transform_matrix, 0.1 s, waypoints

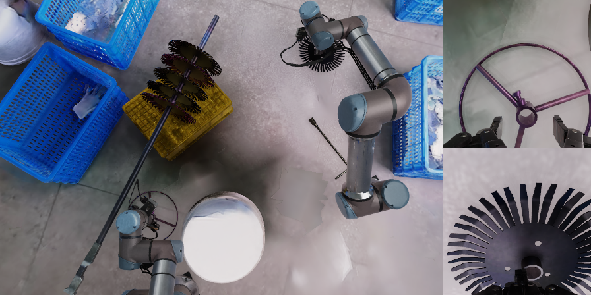R 698 -605 42, -32 -35 -88, 75 -66 -1, 1. L 351 455 69, -1 0 -100, -91 -42 1, 65. Camera 278 141 1463, 15 -7 -99, -44 -90 0
right matrix: 0.582 0.749 -0.315 0.698 0.663 -0.662 -0.349 -0.605 -0.470 -0.006 -0.883 0.042; gripper: 0.001
left matrix: 0.422 -0.907 -0.008 0.351 -0.907 -0.422 0.002 0.455 -0.005 0.006 -1.000 0.069; gripper: 0.065

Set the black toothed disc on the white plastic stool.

right matrix: 0.575 0.756 -0.312 0.701 0.671 -0.654 -0.348 -0.607 -0.468 -0.009 -0.884 0.041; gripper: 0.000
left matrix: 0.421 -0.907 -0.007 0.351 -0.907 -0.421 0.006 0.455 -0.008 0.004 -1.000 0.066; gripper: 0.052
